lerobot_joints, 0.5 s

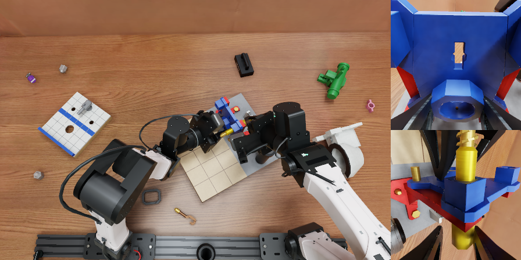R joints 16 69 43 -19 -10 -99, 321 -121 160, 61 36 -71, 62 35 71, 32. L joints -30 110 36 57 29 9, 342 -52 99, 47 -84 -26, -88 -48 -1, 44. Camera 25 33 888, 36 0 -93, 0 -100 0
{"right_j1.pos": 16.4, "right_j2.pos": 68.9, "right_j3.pos": 43.0, "right_j4.pos": -19.4, "right_j5.pos": -10.0, "right_j6.pos": -98.7, "right_grip.pos": 34, "left_j1.pos": -29.9, "left_j2.pos": 110.3, "left_j3.pos": 36.4, "left_j4.pos": 56.6, "left_j5.pos": 28.7, "left_j6.pos": 8.9, "left_grip.pos": 47}

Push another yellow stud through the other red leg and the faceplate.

{"right_j1.pos": 15.1, "right_j2.pos": 64.6, "right_j3.pos": 44.3, "right_j4.pos": -24.8, "right_j5.pos": -10.2, "right_j6.pos": -99.1, "right_grip.pos": 35, "left_j1.pos": -30.0, "left_j2.pos": 110.7, "left_j3.pos": 35.9, "left_j4.pos": 57.4, "left_j5.pos": 28.1, "left_j6.pos": 8.8, "left_grip.pos": 0}
